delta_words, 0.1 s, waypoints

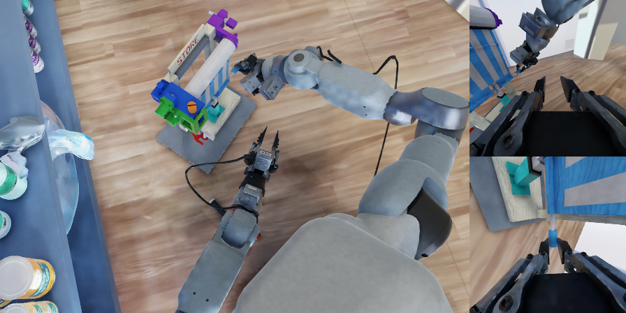R 11 1266 644, -55 73 41, -60 -68 42, 17. L 102 1192 412, 31 18 93, 95 5 -32, 30. Camera 1433, 0 96 27, 100 0 0

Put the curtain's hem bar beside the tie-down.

R left 3 near 5 ccw 1 close 17 L right 1 tipaway 0 close 1
